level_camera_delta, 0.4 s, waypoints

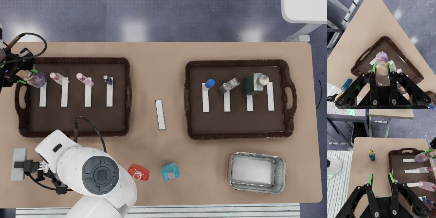R -308 710 -77, -64 77 -1, -1 1 100, 57. L -413 740 183, -1 100 0, 71 1 71, 42. Camera 854, 3 99 10, 100 -3 0

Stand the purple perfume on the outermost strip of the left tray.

R446501482500500504501 L498501502501500500459
